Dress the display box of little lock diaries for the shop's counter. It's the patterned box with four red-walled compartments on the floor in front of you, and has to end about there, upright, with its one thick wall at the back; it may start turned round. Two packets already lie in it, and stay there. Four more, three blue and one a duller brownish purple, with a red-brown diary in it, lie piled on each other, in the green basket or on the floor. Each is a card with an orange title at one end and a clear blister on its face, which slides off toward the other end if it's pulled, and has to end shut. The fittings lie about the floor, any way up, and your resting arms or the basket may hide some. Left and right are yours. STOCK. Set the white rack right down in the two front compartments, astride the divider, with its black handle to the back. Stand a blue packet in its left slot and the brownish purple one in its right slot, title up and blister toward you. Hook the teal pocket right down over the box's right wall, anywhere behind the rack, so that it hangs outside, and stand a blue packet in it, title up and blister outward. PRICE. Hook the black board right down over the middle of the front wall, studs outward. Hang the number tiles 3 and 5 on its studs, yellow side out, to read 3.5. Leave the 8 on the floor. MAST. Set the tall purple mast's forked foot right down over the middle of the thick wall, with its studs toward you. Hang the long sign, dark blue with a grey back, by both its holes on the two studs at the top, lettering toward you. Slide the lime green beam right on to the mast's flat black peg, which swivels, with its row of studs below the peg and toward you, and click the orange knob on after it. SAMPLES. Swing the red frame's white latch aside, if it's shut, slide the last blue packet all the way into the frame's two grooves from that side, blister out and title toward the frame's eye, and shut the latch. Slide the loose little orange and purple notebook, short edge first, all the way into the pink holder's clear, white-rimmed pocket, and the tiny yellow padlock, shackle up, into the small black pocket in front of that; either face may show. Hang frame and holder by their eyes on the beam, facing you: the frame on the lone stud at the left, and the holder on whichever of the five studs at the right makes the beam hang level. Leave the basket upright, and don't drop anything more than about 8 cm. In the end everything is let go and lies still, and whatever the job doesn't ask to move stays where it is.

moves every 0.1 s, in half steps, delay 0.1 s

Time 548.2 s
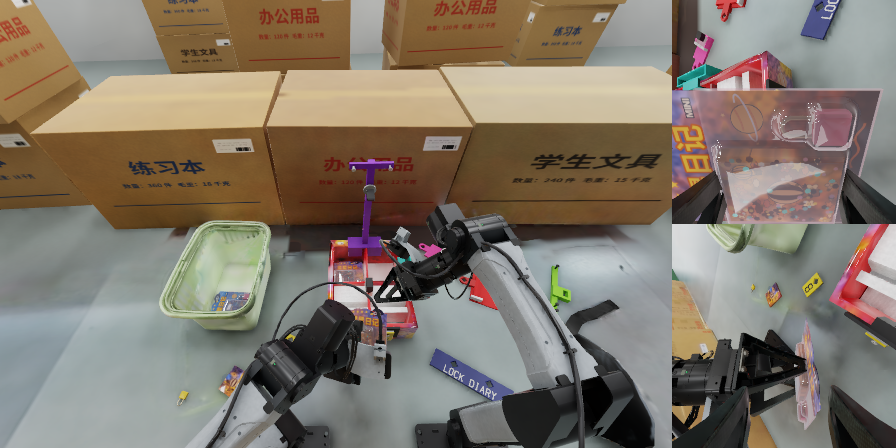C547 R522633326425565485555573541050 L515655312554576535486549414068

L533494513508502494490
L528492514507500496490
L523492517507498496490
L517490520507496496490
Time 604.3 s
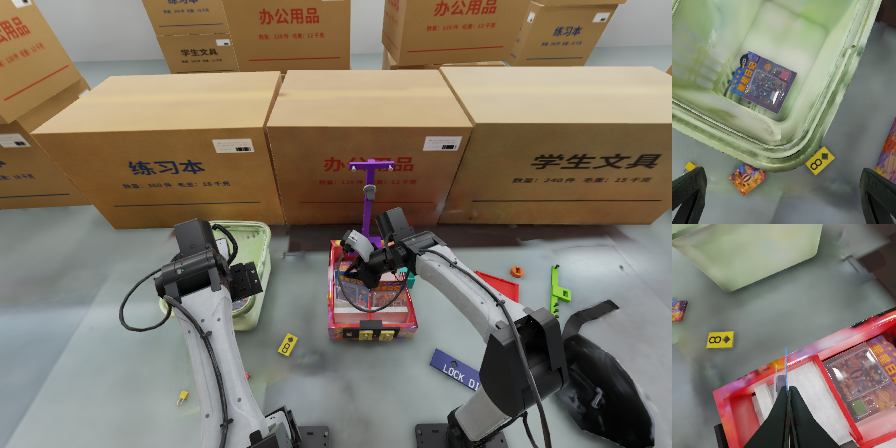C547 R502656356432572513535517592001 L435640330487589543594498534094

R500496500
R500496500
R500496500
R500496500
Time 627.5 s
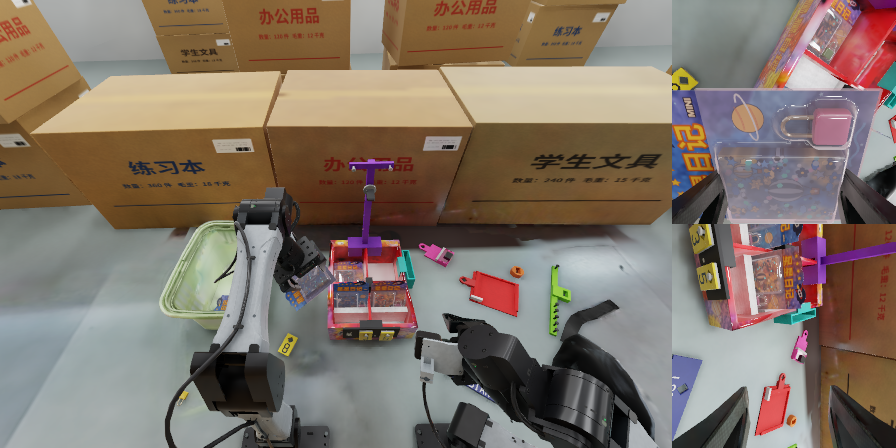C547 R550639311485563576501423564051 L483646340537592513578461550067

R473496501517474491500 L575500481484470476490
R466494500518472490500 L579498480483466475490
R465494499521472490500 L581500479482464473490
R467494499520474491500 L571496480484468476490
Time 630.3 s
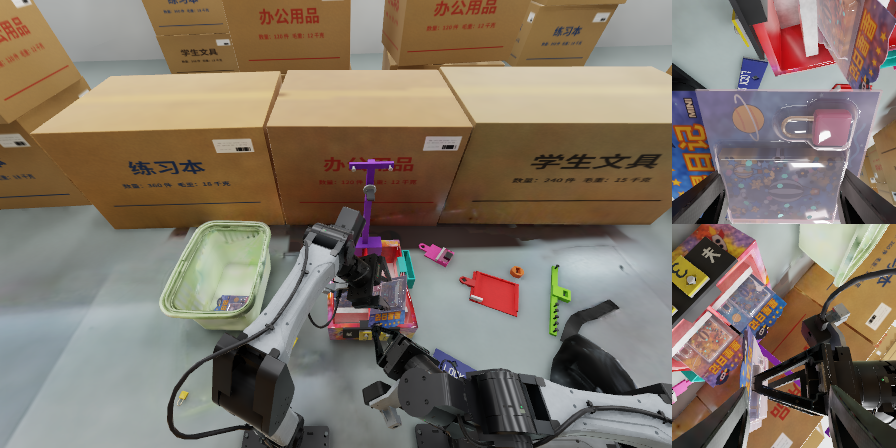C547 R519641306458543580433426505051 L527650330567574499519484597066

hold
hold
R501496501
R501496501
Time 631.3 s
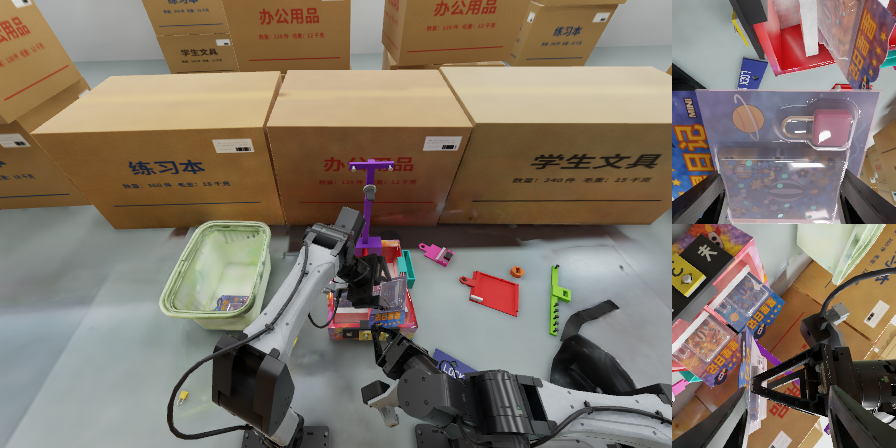C547 R519641307458542581434425505051 L527650330567574499519484597066

R521528499500500497500
R523528500
R520524500
R516524499499498499500
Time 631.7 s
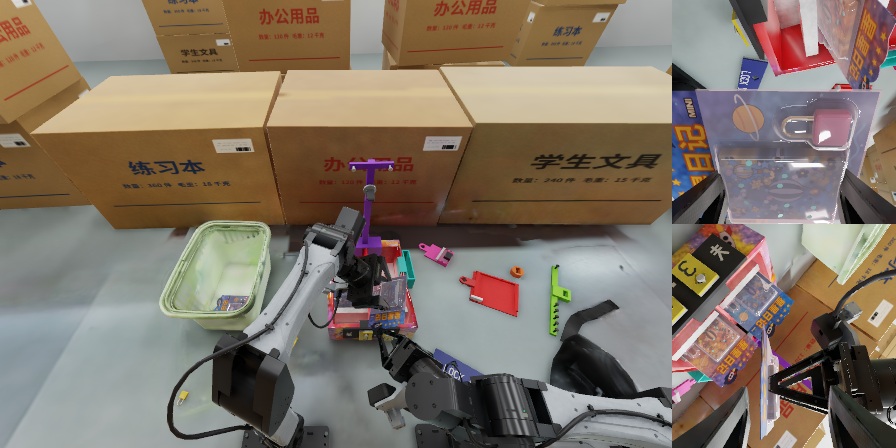C547 R522645306458541581434425505051 L527650330567574499519484597066

R507522504
R501516510
R494514511499498499500
R489512511
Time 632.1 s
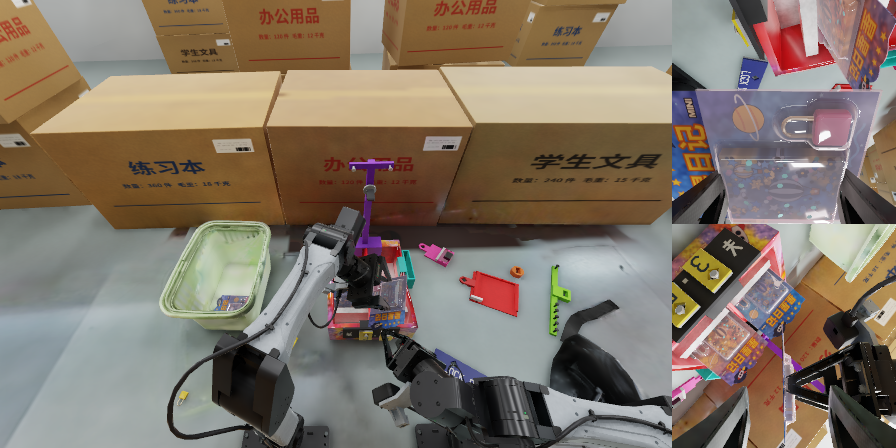C547 R524649308460541582433426505051 L527650330567574499519484597066

R486510509
R487510510500494500500
R486506506499494501500
R487502501499494501500
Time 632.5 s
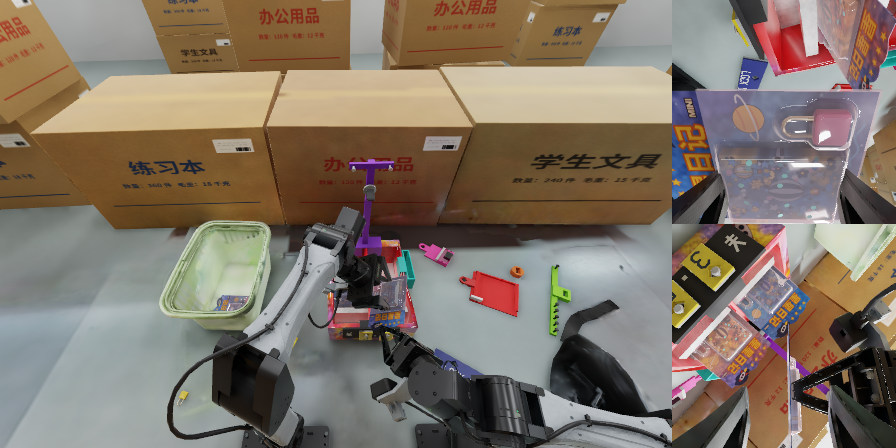C547 R524650310461541582432426505051 L527650330567574499519484597066

R490500499497494503500
R492502497
R494502497
R494502497
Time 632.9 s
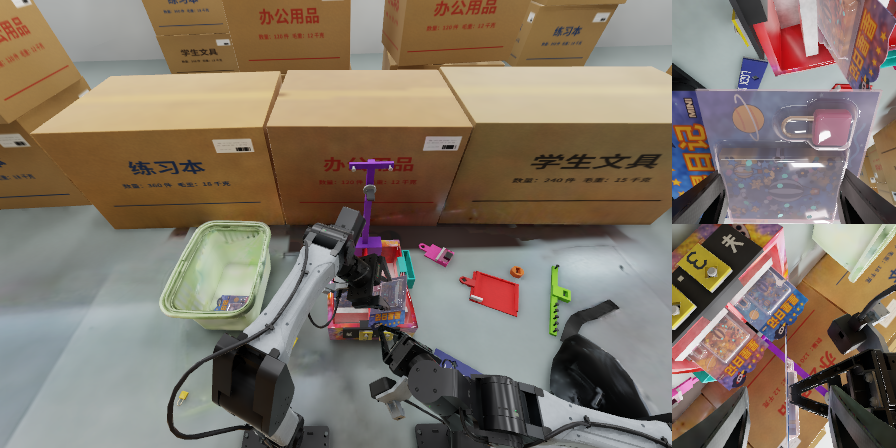C547 R523650310460541582433426504051 L527650330567574499519484597066

R494502497
R496502499
hold
hold
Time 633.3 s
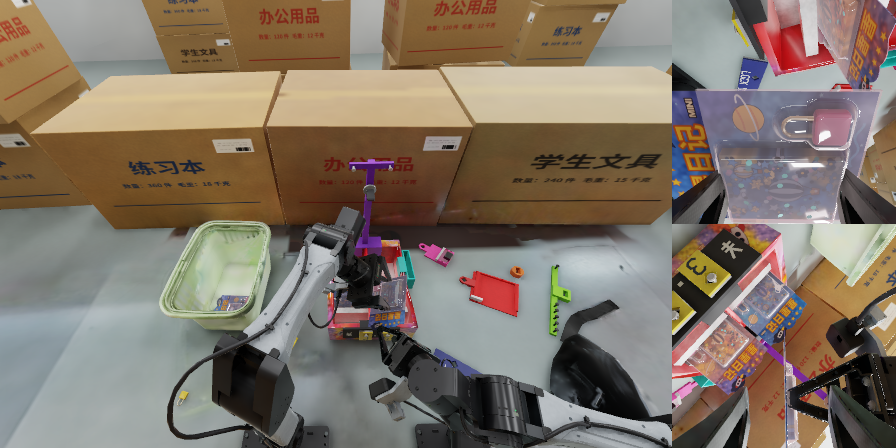C547 R522650310458542581433426504051 L527650330567574499519484597066

R490500507500498503494
R480500514500496506494
R479506521501498504491
R477510523501496501494
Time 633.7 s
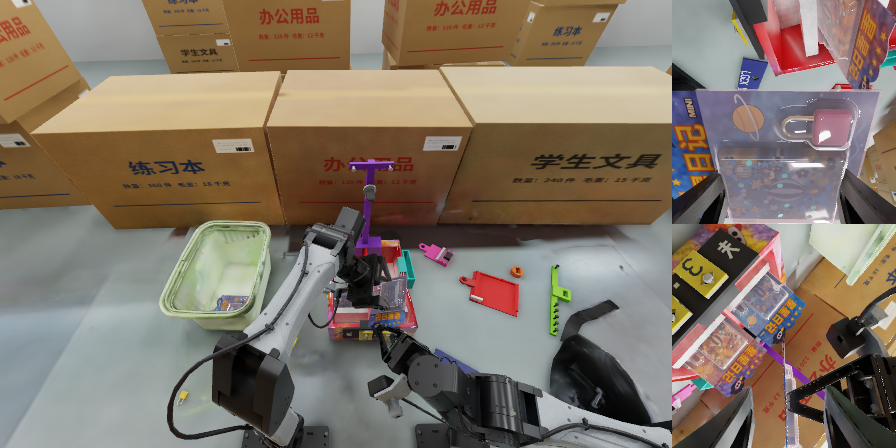C547 R522651312458541581435424504043 L527650330567574499519484597066

R479510518501496499491
R482508518501496499494
R483504514
R486506514500498500494
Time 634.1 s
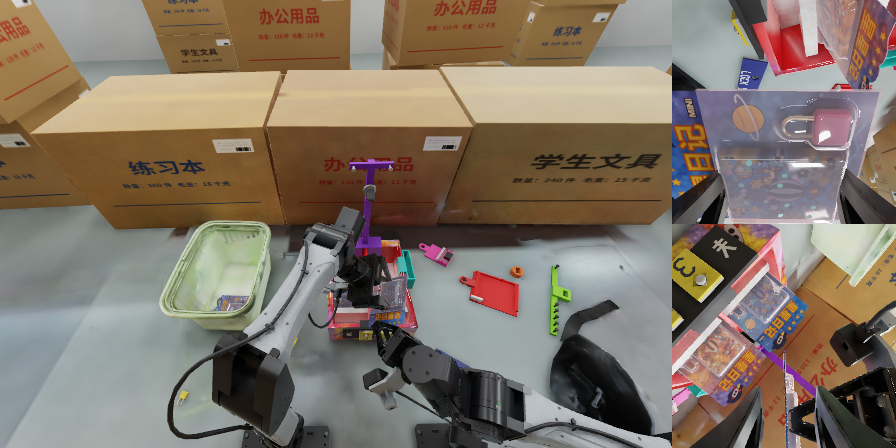C547 R520653316459541581434425504034 L527650330567574499519484597066

R487508513501498499494
R490508513
R492510511
R493504507
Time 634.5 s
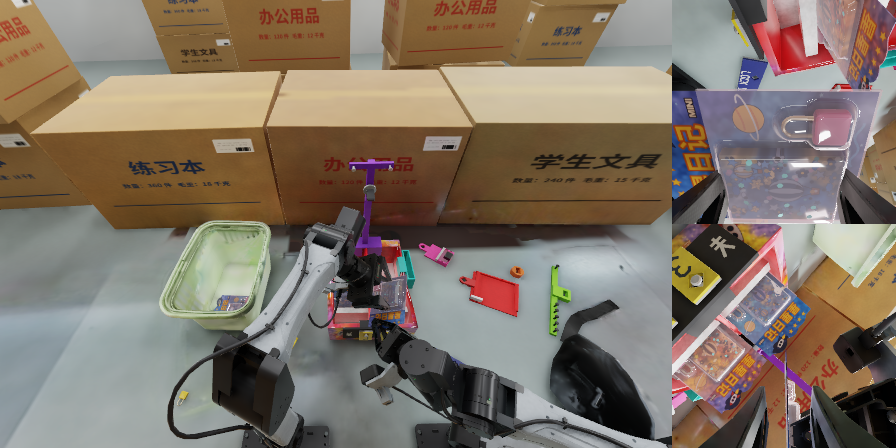C547 R519655318459542581433426504029 L527650330567574499519484597066

R493500501
R494498500
hold
hold
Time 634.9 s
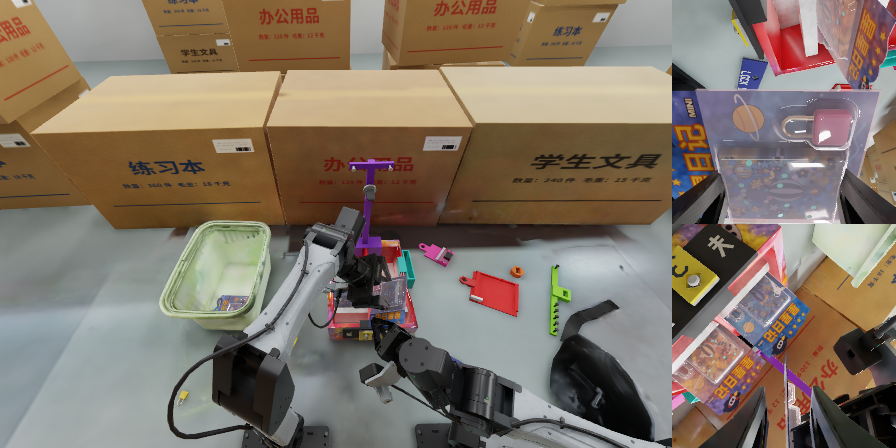C547 R518655318458541581433425503029 L527650330567574499519484597066

R497500500499500499471
R497500500499500499471
R499498499500500500490
R499496499
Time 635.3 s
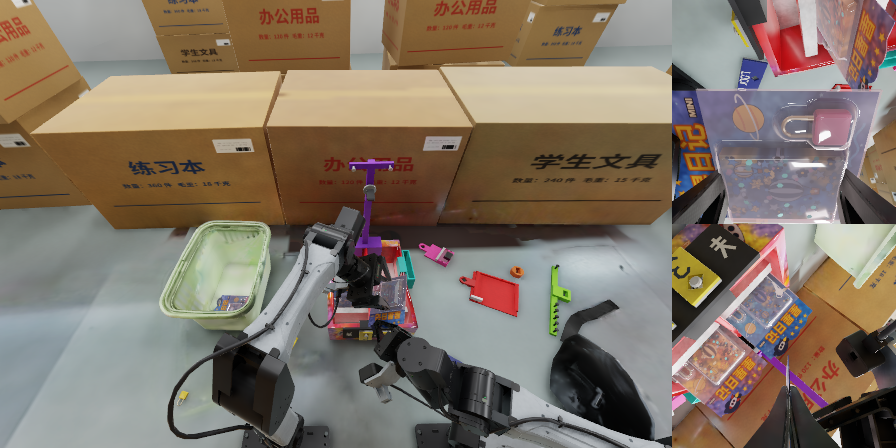C547 R518655318459542581433426504001 L527650330567574500519484597066

R500496500
R500496500
R500496500
R500496500
R500496500
R500496500
R500496500
R501496501
R500496500
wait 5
L497502492496500501515
L494504483492500503515
L483490486492500503511
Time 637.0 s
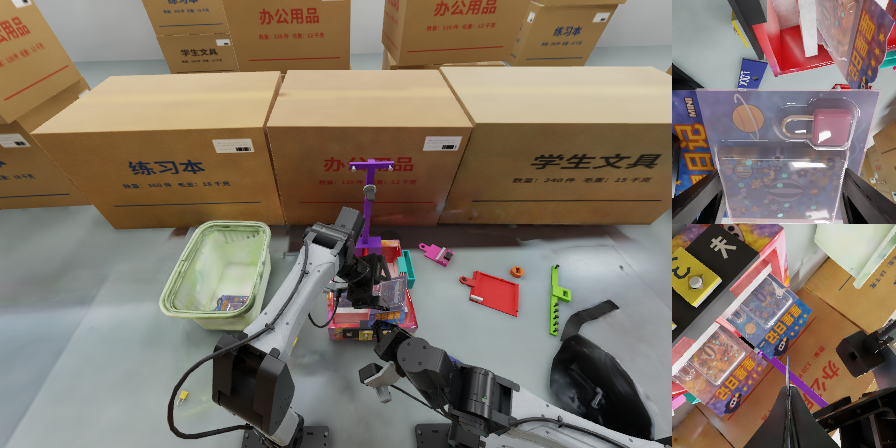C547 R518655318459542581433426504001 L527650329567574499519484597080

L470474490493500501500
L465460496
L459458499500500500500
L463466500
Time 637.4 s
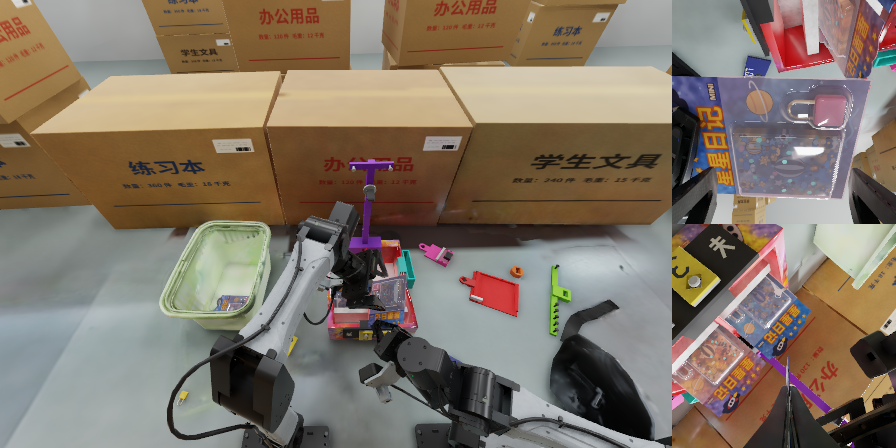C547 R518655318458542581433426503001 L523644330567574500517484597080

L469472500500502500500
L477482500
L486490497500504500500
L492496494
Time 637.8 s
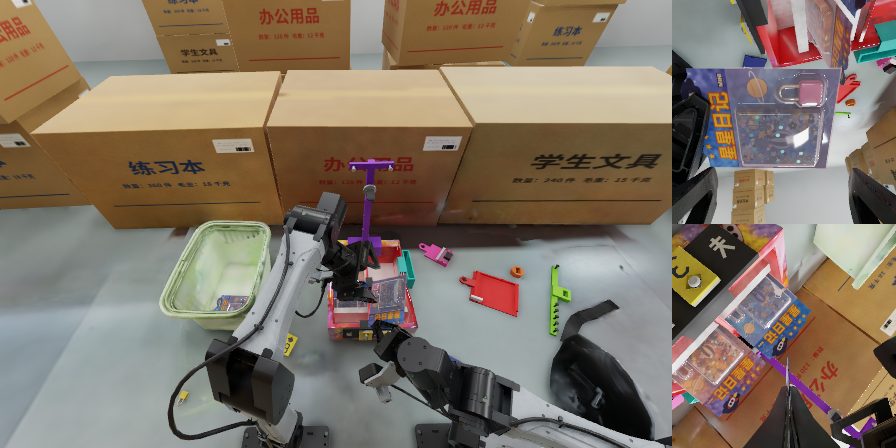C547 R518655318458542581433426503001 L519640331567574501518483597080

L494498497
L496500499
L496500501
hold
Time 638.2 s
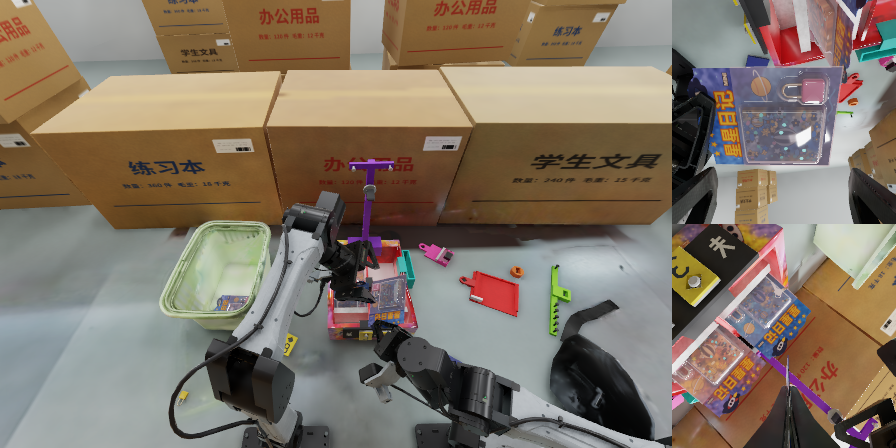C547 R518655318458542581433426503001 L519640331567574500519483597080

hold
hold
hold
R507492518493512507499 L473500499513504510500
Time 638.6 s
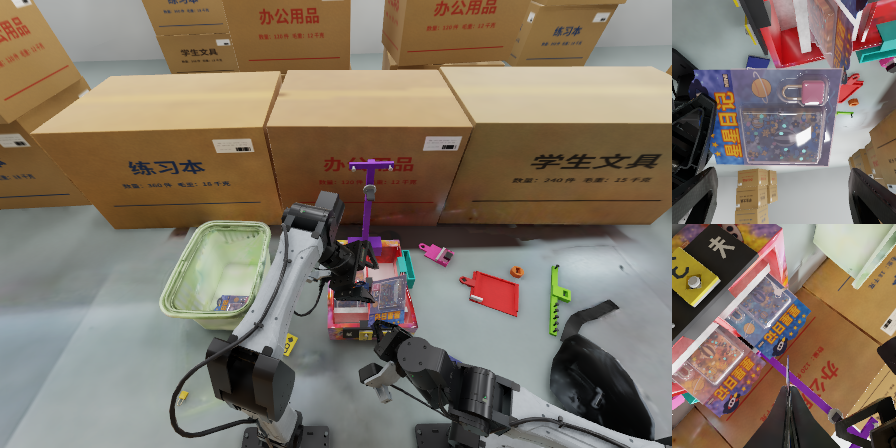C547 R518655318458542581433426504001 L518640331567574499519483597080

R513486535487524516499 L445500499525506520500
R518482549482534524499 L421498497537510531506
R520488551477536525499 L407494494544514538506
R521492547477534528499 L401492489547518541507
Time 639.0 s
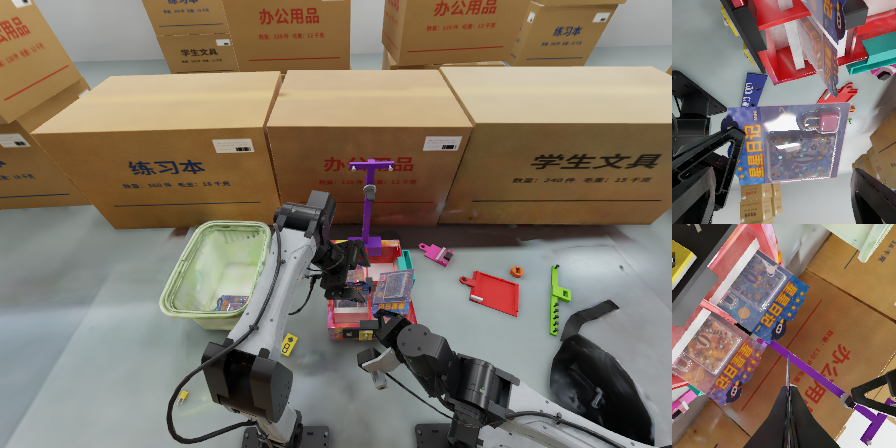C547 R521650325467542584443420518001 L510640332561579506524474594085

R521492544477534531499 L397494490547520544500
R523498542479534533499 L397496493544522544505
R521502541476534533499 L398498495542524545500
R523500540477534534499 L400500496540526545505
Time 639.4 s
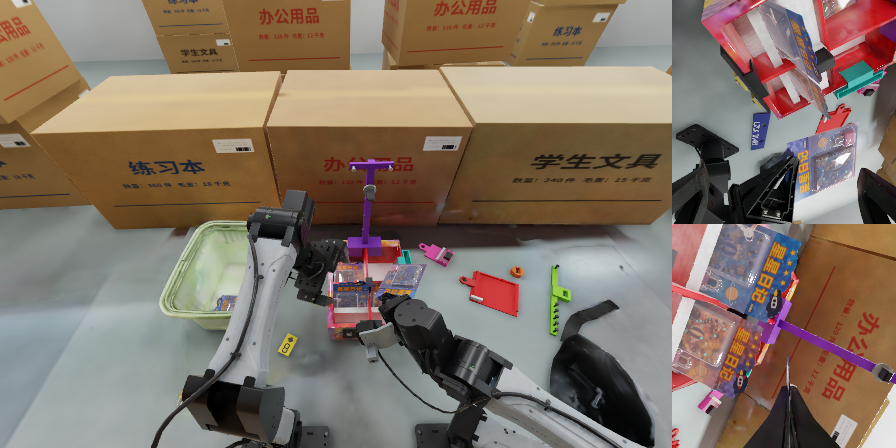C547 R524648334478546586461415535001 L495639332548586519537460584092

R521500538479534535499 L400500496538528547500
R523502537480534537499 L398502495535528549500
R523506537479534535499 L397504493534528551500
R523506537480534537499 L395504495533530552500
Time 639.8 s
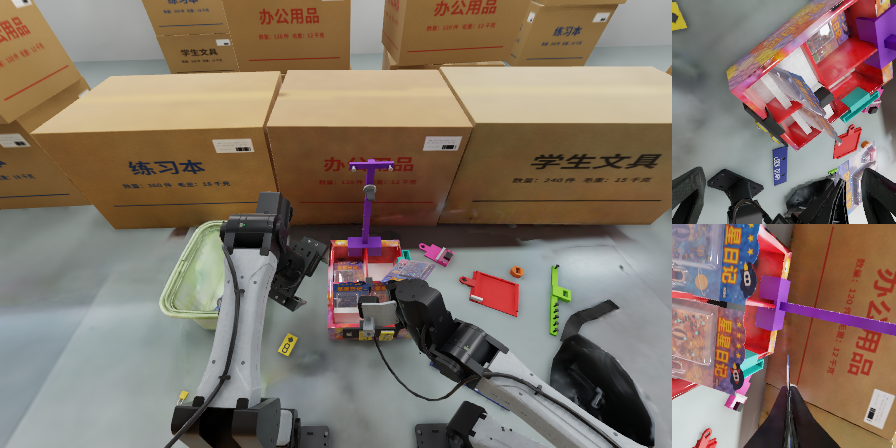C547 R528645342485549586485413547001 L480638332534589529553456572095

R523506537480534537499 L393502497531530554500
R523506534482534538499 L393500503530530555500
R523508534482534538499 L393500503528530557500
R514510520484522530499 L422500504520524545500
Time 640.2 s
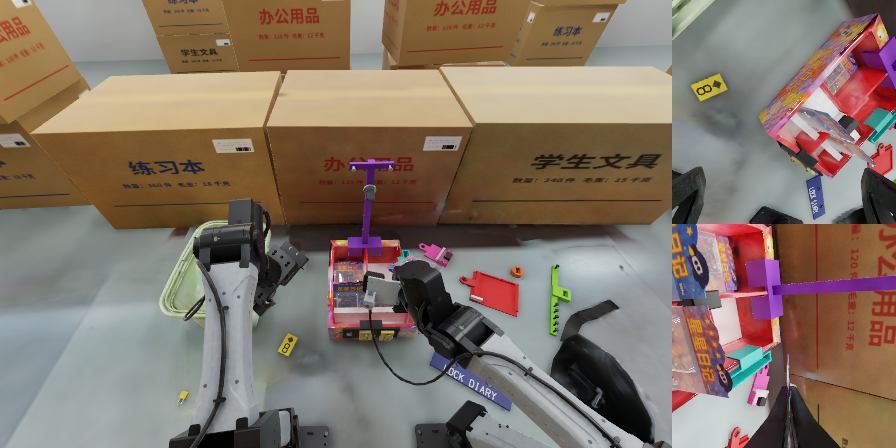C547 R532643350492552585511416553001 L464638332520591537570461560095

R516512521484522530499 L421500503517524545500
R517512525483526531499 L415500503517526548500
R513512521486520523499 L428500502514518540500
R513512521486522525499 L422500499513520544500
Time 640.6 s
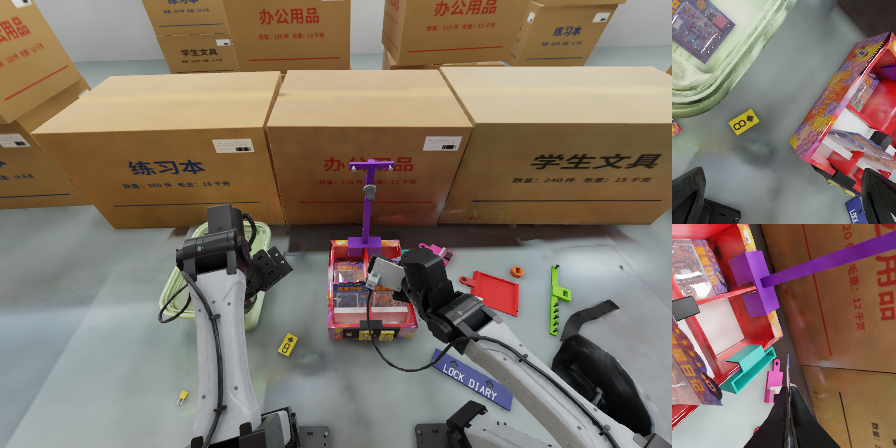C547 R535641355496555584530421553001 L453639331509591539581470551095

R517512523486526531499 L418500497511524548500
R523510531484532535499 L402506493509526554500
R524510535485534538499 L393508492504526558500
R514514520486522528499 L422500499504522547500
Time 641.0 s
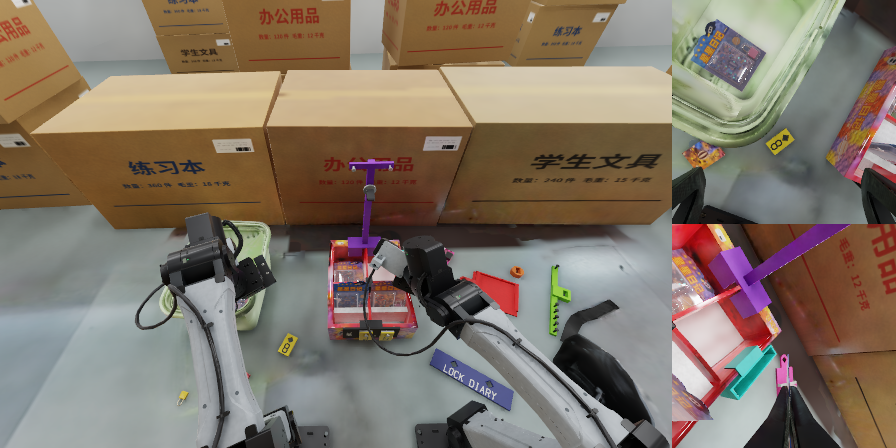C547 R539640360499557582550429550001 L441641330498591540590484541095

R514516520487524530499 L451494504506516534500
R516516521486526531499 L473490507507510524500
R521514532486532537499 L483490506507504518500
R523514534485534541499 L484492501507500516500
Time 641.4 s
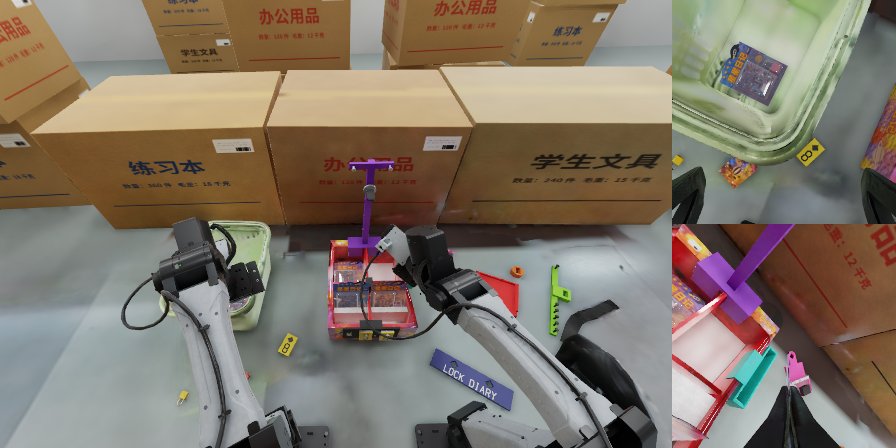C547 R542640365501560580567440544001 L436641330493591541594492534095

R521516532485534541499 L486490503507498513500
R520516531483534542499 L489492503506498511500
R520518531483534542499 L493494504504498507500
R520520531485534544499 L494500503
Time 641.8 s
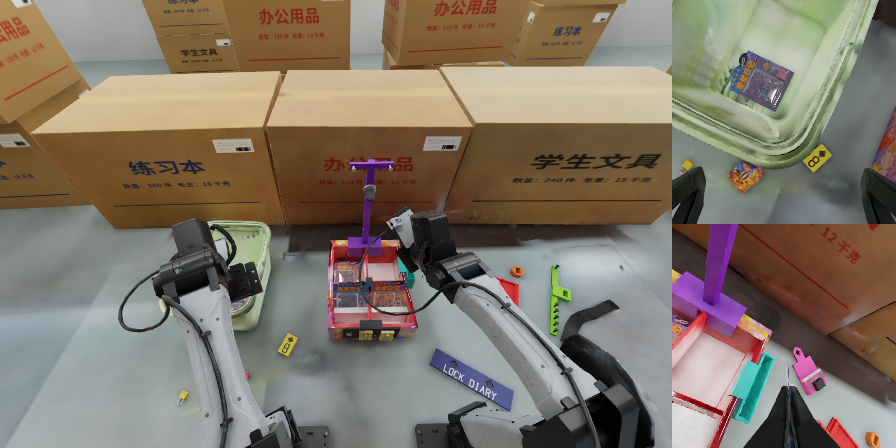C547 R546638372503563578584457532001 L434640330487589543594497534095

R518522530483534542499
R517524531482534544499
R514522534482534544499
R514522534483532545499
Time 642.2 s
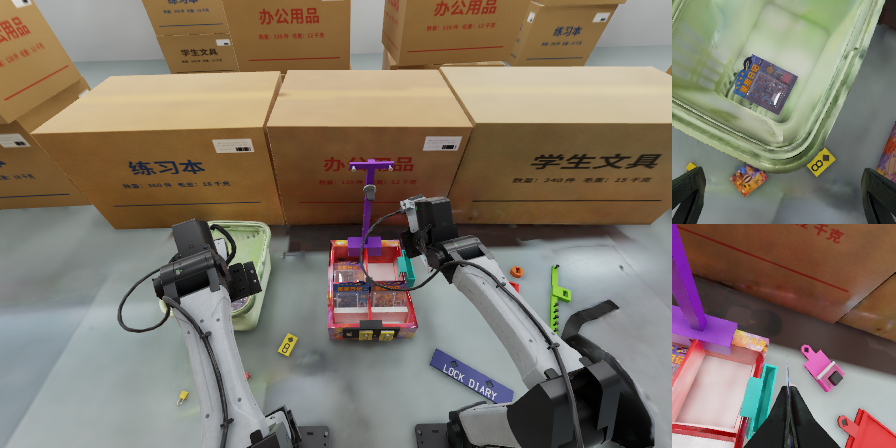C547 R550638379503567574596477517001 L434640330486589543594498535095

R509528534485526538499
R504530530484520533499
R500532525484514524499
R499528516486508517499
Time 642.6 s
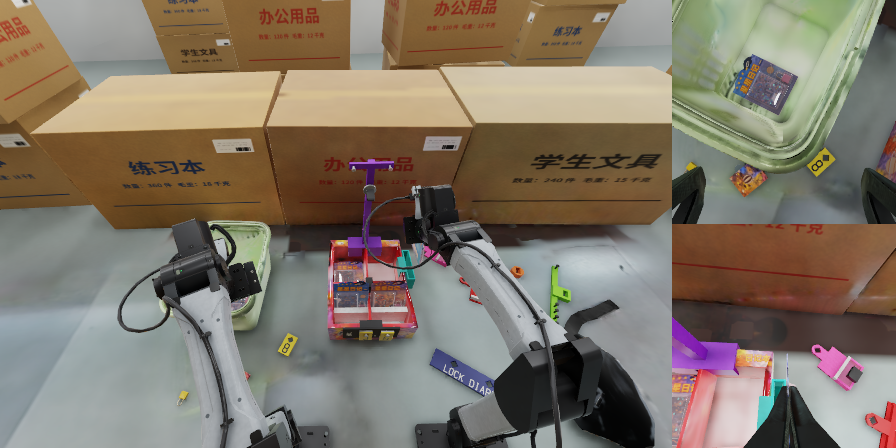C547 R552639385501569572600494505001 L434640330486589543594498535095

R499532504487504510499
R499536496489502506499
R500542494490500501499
R501546493490500501499
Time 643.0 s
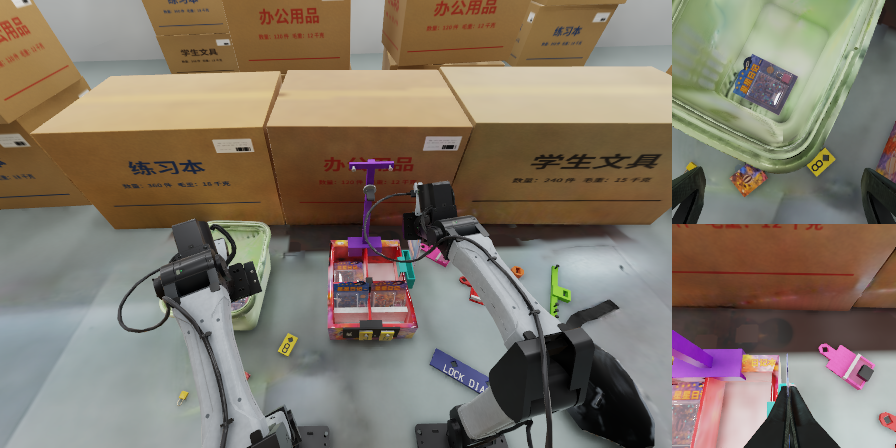C547 R552640386499570571600498503001 L434640330486589543594498535095

R500552494489498500499
R500546494492498500499
R500536497494498500499
R500532497494498500499
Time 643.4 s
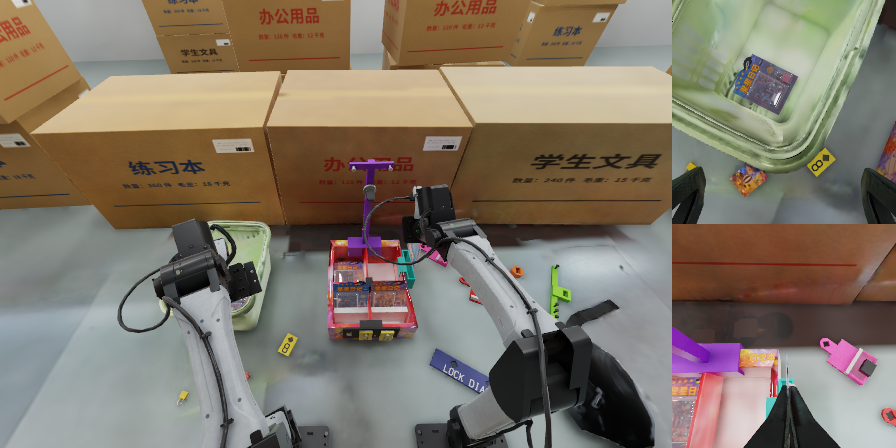C547 R552644386500572570600498503001 L434640330486589543594498535095

R500526497
R500522497
R500524497494498500499
R500524497494498500499
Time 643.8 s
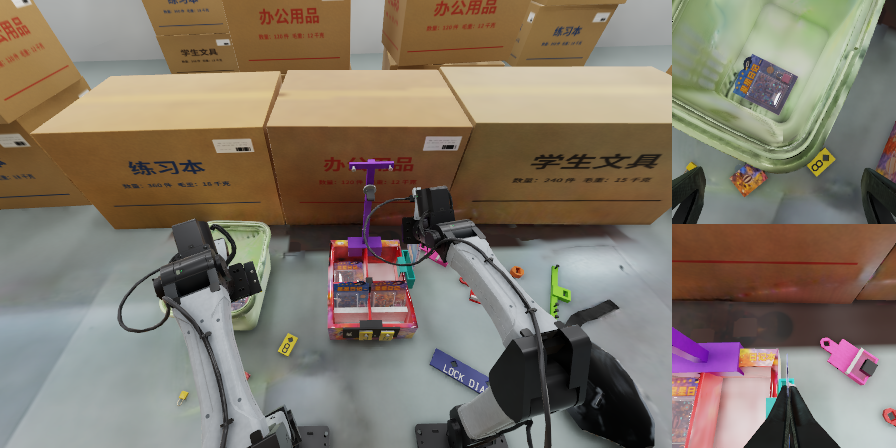C547 R552644386499572570600498503001 L434640330486589543594498535095

R500522497
R501516499
R501510501
R501506501
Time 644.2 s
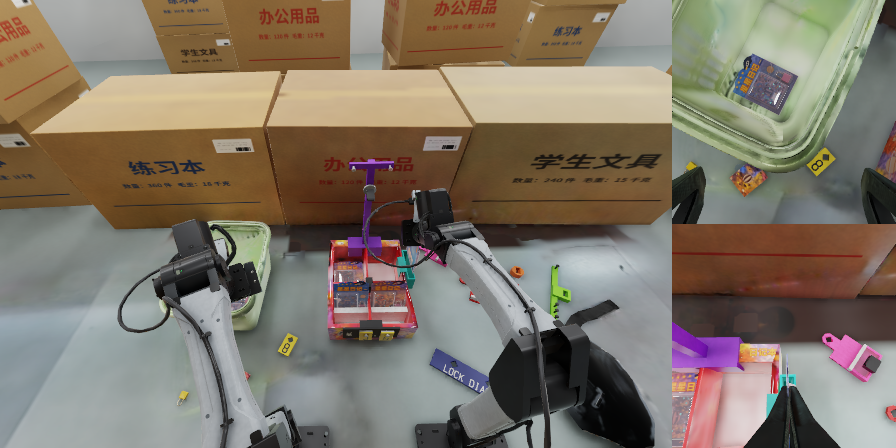C547 R552646385499573569600498503001 L434640330486589543594498535095

R501506501
R500504500
hold
hold
hold
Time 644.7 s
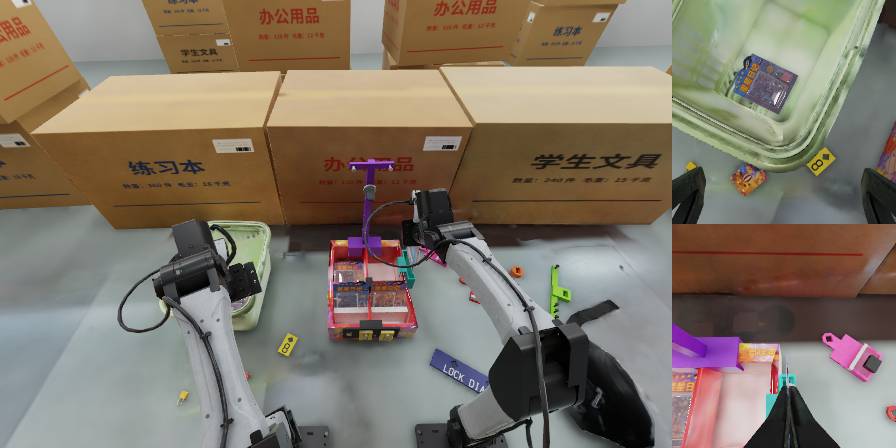C547 R552647386499573568600498503001 L434640330486589543594498535095

hold
R500506503
R500510506500500503499
R499516507
R501516507
R500510506
R499506507
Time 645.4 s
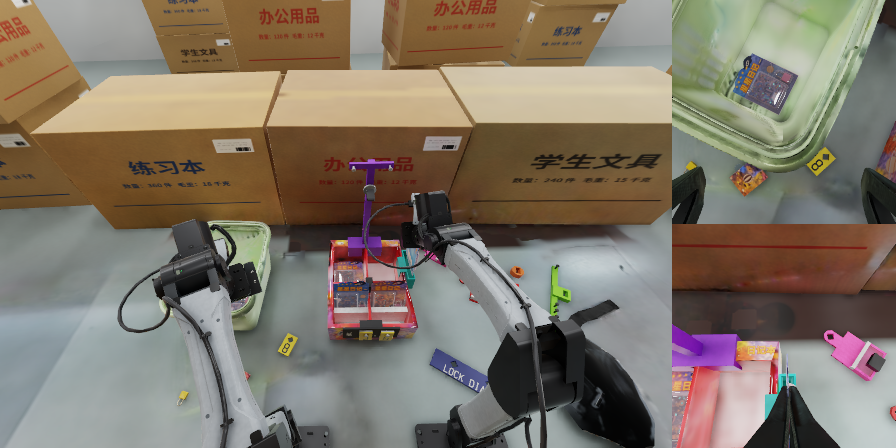C547 R552650386498574567600499504001 L434640330486589543594498535095

R497504506
R497510503
R496514501
R497508500
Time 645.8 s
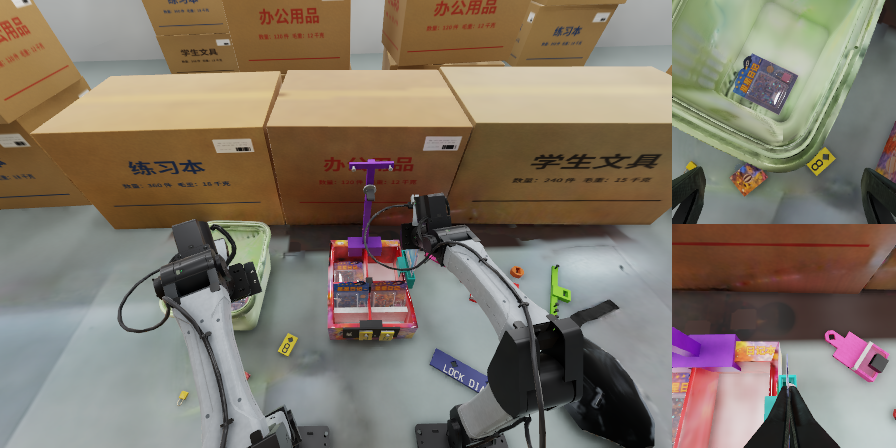C547 R552652386498574567600499504001 L434640330486589543594498535095

R497498503
R496492504
R497492503
R497494503
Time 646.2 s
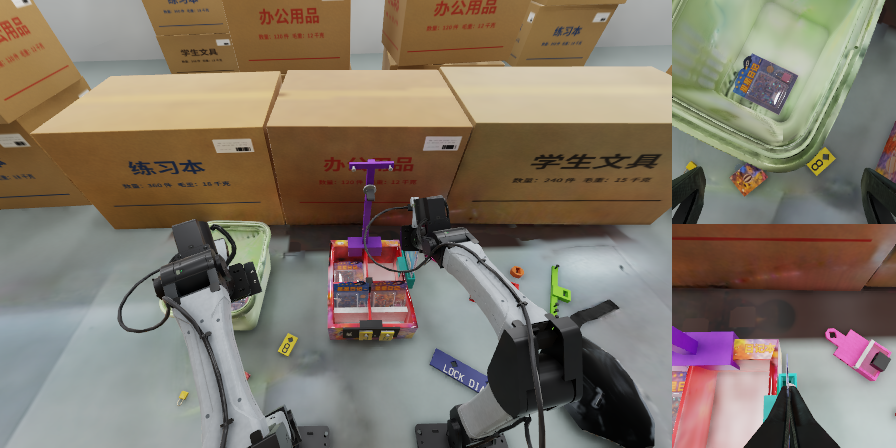C547 R552653386498574567600499504001 L434640330486589543594498535095

R497494503
R497496500
R497496500
R497496500
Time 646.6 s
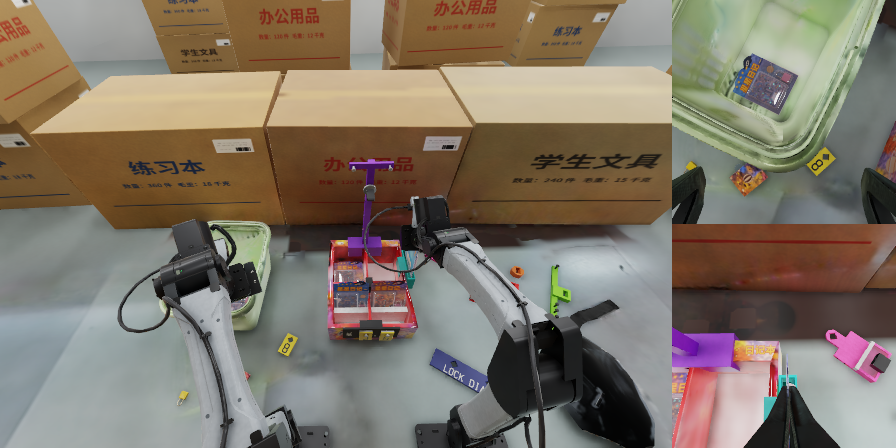C547 R552652387498573568600499503001 L434640330486589543594498535095

R497496500
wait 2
R497496503
R494492506
R493492507503500500499
R493492510506500500499
R492492506508500500499
R492496503508500500499
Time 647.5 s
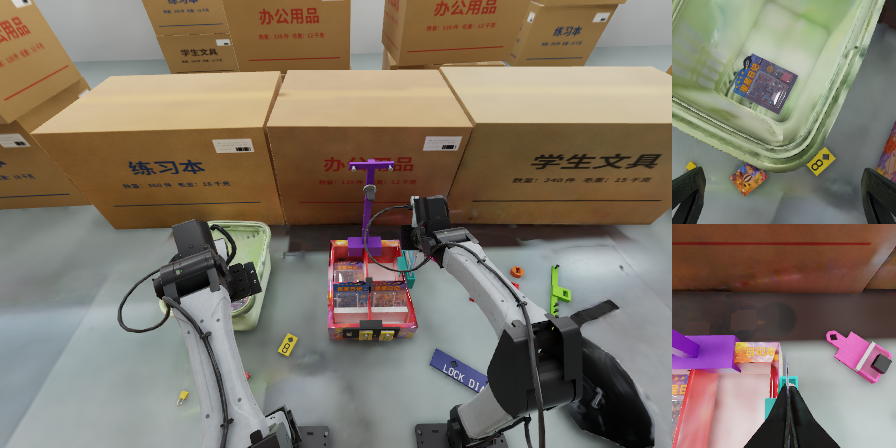C547 R552652387498572569600500503001 L434640330486589543594498535095

R496500499508500500499
R500498494510502499499
R501498490510502499499
R501500487508502497499
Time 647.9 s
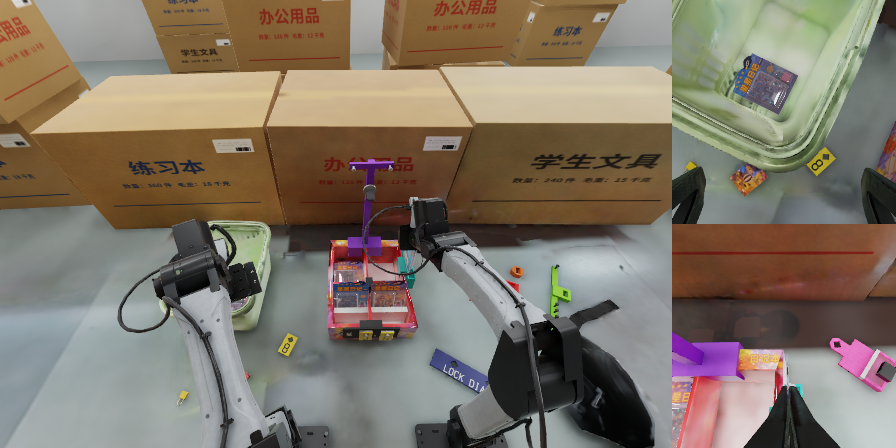C547 R551652388497569572600500504001 L434640330486589543594498535095

R501504487
R501510484
R503514483
R503516483
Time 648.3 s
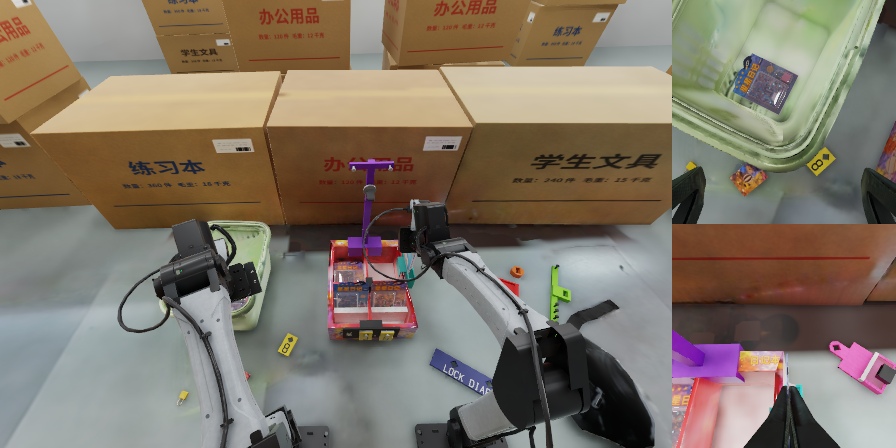C547 R551652387497566575600500503001 L434640330486589543594498535095

R503516486
R501518487494500497499
R501518487494500497499
R501518487494500497499
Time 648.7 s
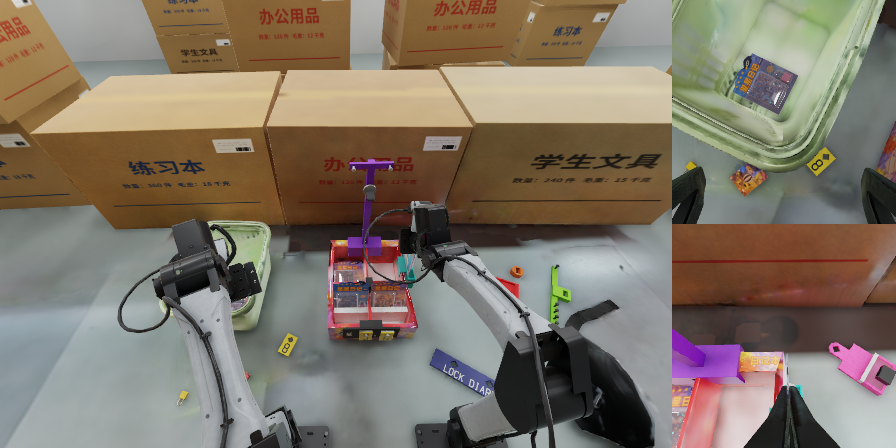C547 R551652386497565576600500503001 L434640330486589543594498535095

R501518487494500497499
R501518490493500496499
R501518490492500497499
R501518490492500497499
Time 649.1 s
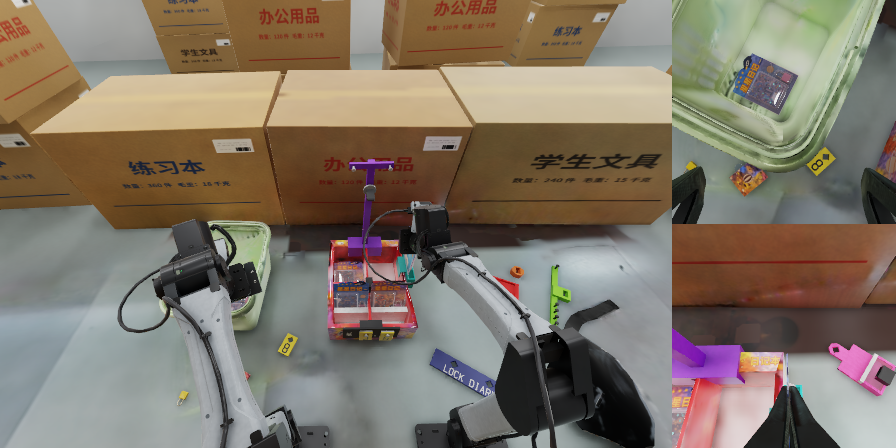C547 R551652386498565576600500503001 L434640330486589543594498535095

R501518490492500497499
R501518490492500497499
R501516490492500497499
R501516490493500499499
R503516492493500499499
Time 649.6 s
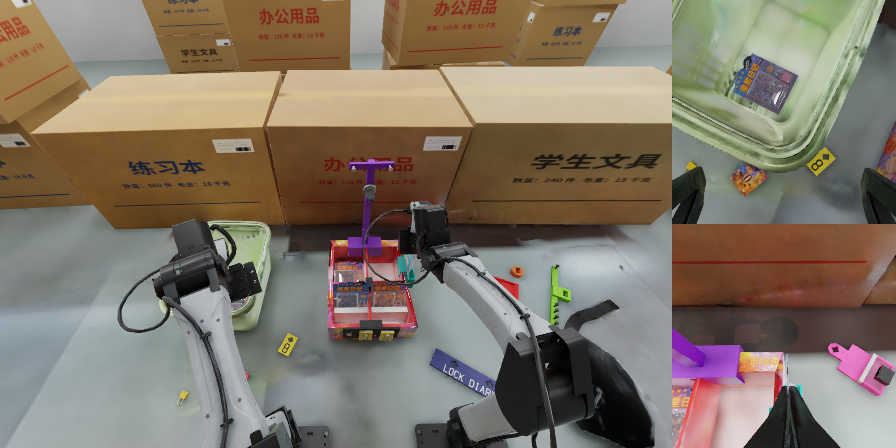C547 R551652386498565576600500503001 L434640330486589543594498535095

R503516492493498499499
R501512490490498499499
R501508487487500499499
R503504486484498499499
R501498487484498499499
R503488497489498500499
R501456521500500503499
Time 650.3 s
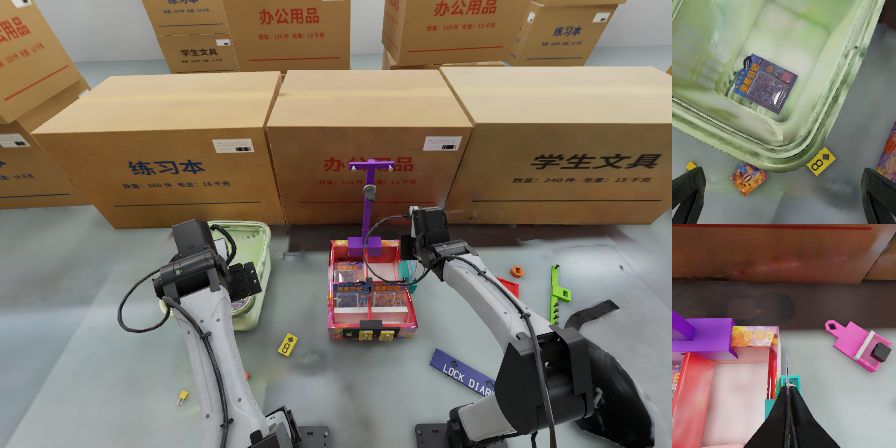C547 R552658381500575566600497503001 L434640330486589543594498535095

R501436535508500506499
R503434540513500507499
R503448537516500507499
R503456534517500506499
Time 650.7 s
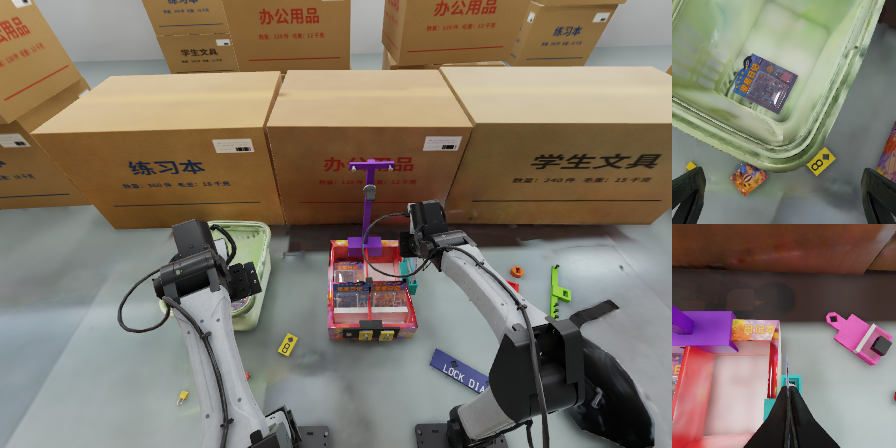C547 R551656383500578563600497504001 L434640330486589543594498535095

R501458533520500506499
R500462534520500506499
R501466533518500504499
R501470533518500504499
R501470533518500504499
R501468533518500504499
R501466533518500504499
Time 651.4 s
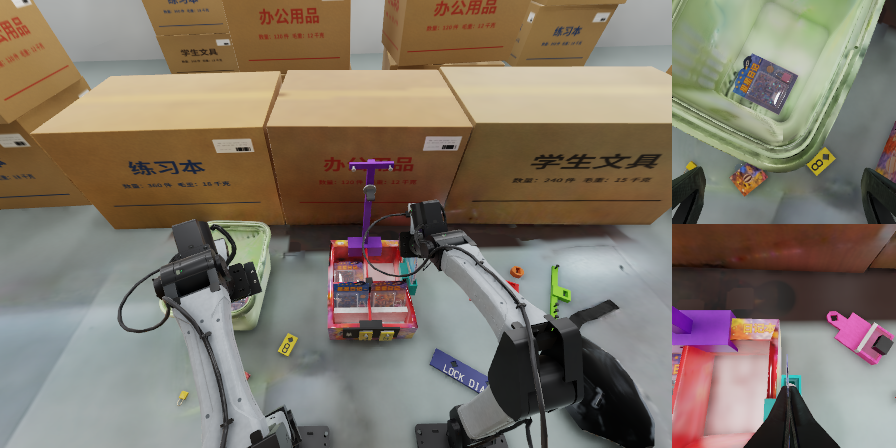C547 R552657383500578563600497504001 L434640330486589543594498535095

R500464531518500504499
R500464531518500504499
R500464531518500504499
R500464531518500504499
R500464531518500504499
R497464528518500504499
R497468525516500504499
